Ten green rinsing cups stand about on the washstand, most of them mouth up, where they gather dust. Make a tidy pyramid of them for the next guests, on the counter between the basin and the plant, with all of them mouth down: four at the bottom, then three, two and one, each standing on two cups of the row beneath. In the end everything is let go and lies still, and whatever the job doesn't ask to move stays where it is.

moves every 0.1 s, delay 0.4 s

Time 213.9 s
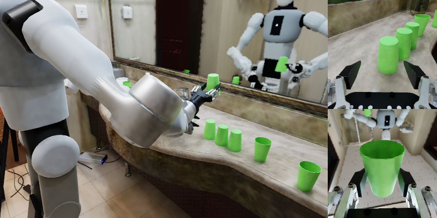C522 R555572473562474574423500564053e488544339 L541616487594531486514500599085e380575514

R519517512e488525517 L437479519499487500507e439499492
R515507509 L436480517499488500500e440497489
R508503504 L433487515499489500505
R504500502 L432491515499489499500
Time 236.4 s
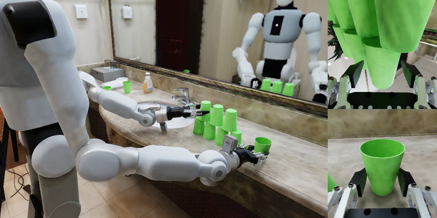C522 R599621438580516558559502419053e454587373 L558597488598483486486499401073e400574503

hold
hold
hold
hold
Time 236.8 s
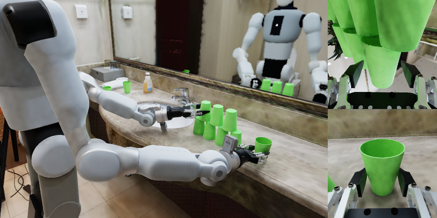C522 R599621438580516558559501419053e454587373 L558597487598484486486499401073e399575502

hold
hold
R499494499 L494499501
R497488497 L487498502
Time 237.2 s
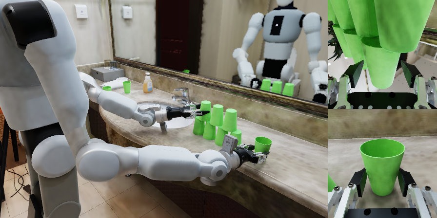C522 R599620438580516558559501419053e453587372 L558597487598484486486499401073e398575503

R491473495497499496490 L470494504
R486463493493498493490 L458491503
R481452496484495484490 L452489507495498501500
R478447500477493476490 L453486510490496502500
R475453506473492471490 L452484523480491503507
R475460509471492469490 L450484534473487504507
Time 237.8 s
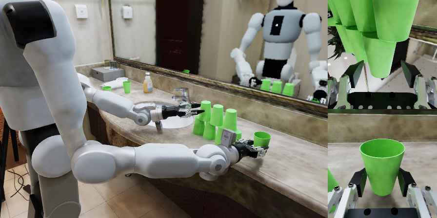C522 R596611438580515559560495420053e450586368 L547597491598485487487499401073e387577507

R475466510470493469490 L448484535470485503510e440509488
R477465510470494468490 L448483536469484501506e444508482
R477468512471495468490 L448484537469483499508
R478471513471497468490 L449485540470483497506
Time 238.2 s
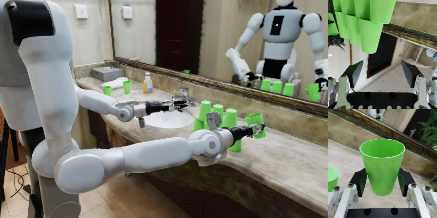C522 R587592441578507562554444437053e447583355 L527595503599491504502473404079e365580512

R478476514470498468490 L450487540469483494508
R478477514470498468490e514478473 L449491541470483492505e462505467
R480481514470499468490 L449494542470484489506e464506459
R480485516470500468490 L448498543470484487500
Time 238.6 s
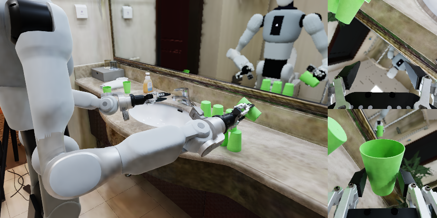C522 R579579445576498565520405475053e449577343 L506592520595500531523435428088e344582505

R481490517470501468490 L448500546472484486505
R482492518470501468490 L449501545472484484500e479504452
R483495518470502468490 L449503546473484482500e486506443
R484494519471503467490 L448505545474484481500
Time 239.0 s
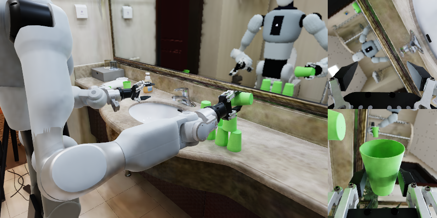C522 R573572450574492567473406519053e454569335 L485591539586507551525408471095e330583492

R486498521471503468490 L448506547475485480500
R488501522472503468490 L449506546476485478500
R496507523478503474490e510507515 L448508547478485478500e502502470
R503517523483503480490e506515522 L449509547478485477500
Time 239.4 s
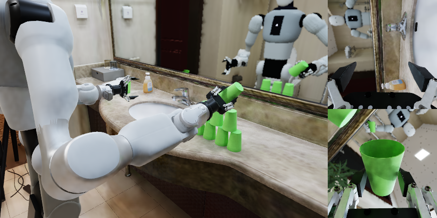C522 R567570456572488568438446556053e461563332 L465594557574511566502401514098e323584476

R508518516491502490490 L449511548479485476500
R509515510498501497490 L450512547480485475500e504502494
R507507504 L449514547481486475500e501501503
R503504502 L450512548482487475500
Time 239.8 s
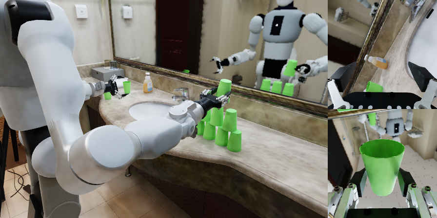C522 R565572464569484570428495570053e466563335 L445597576564513576465417544098e323585464

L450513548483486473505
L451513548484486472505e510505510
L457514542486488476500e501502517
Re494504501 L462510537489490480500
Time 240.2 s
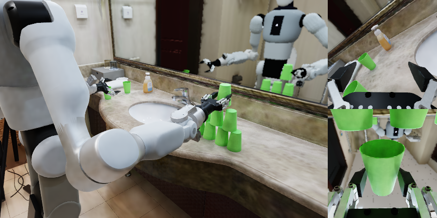C522 R568575467570484570429498570053e467566339 L425602595553516583430452553098e326586462

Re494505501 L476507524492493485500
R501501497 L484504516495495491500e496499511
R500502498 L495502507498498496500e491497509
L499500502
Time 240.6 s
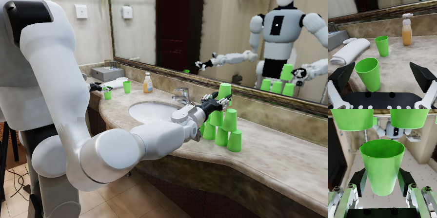C522 R567575468569483570429499570053e467567340 L408606612544516588411492546102e329587464

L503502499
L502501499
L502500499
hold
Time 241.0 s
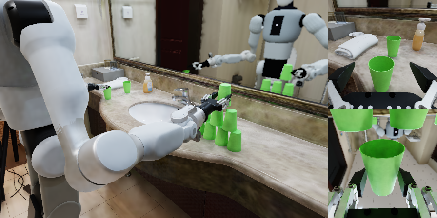C522 R568575467570484570429498570053e466568340 L404607616541517590409501542102e329587467

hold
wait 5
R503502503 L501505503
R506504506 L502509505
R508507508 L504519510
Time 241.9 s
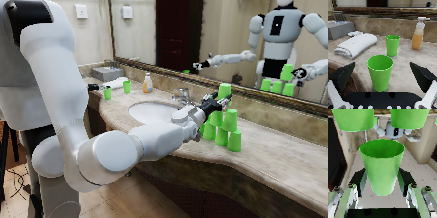C522 R568575467570484570429498570053e466568341 L404607616541517590409501542102e330587467

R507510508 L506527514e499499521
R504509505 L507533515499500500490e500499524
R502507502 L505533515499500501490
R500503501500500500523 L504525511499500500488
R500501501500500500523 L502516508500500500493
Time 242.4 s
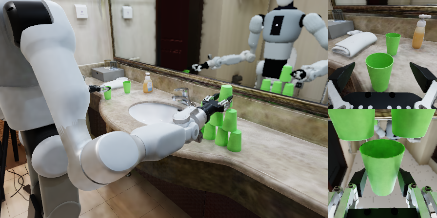C522 R570578469570484570429498570053e466569343 L407613619542516590409502542102e331588470

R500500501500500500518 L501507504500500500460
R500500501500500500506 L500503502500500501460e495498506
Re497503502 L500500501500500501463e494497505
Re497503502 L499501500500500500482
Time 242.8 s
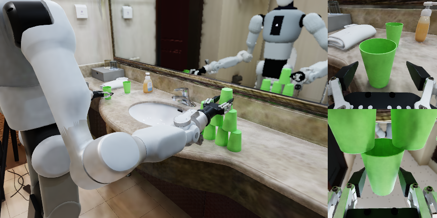C522 R570580469570484570429498571069e466570345 L408622624542517589409502542089e332588477

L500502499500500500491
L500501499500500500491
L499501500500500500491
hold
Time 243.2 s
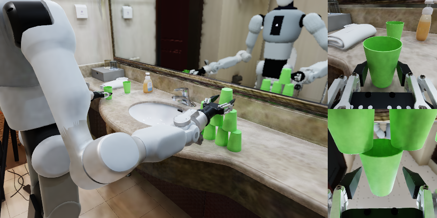C522 R570580470570484570429498570075e466571345 L409623624542517589409501542052e332587478

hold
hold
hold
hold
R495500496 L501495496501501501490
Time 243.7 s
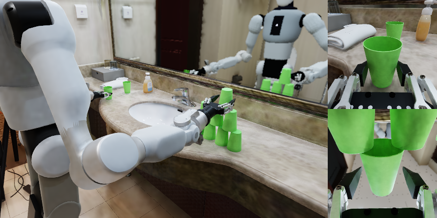C522 R571580469570484570429498571075e465571344 L409623624542516589409501542052e331587478

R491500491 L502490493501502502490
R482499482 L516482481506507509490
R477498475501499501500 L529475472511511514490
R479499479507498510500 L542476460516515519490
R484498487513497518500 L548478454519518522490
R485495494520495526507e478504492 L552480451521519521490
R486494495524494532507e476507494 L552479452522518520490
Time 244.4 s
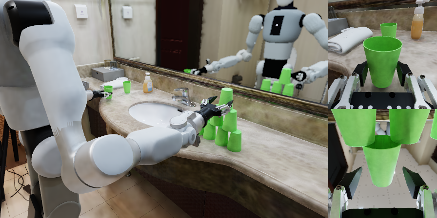C522 R565580463570484570429497570075e462569339 L413619617547515587414487549052e326585477

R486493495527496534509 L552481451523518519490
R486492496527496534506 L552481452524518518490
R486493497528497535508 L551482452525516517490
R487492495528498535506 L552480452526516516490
